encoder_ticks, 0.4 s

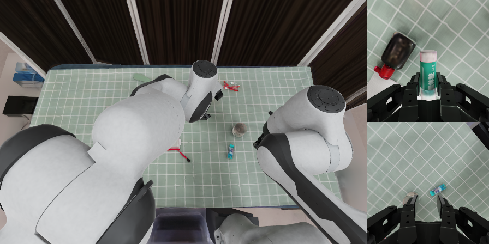R joints 22 -39 -34 -163 -25 126 100, 324 -303 212, 0 0 -100, -70 71 0, 32. L joints -49 23 13 -120 -9 143 -23, 474 -87 89, 0 0 -100, -78 -63 0, 25. Camera 147 -24 880, 34 -1 -94, 1 -100 1
2299,1606,1665,196,1759,3483,3190,32,1495,2315,2200,679,1946,3672,1782,25

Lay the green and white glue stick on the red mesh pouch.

2299,1606,1665,196,1759,3483,3190,33,1517,2262,2214,594,1955,3708,1819,0
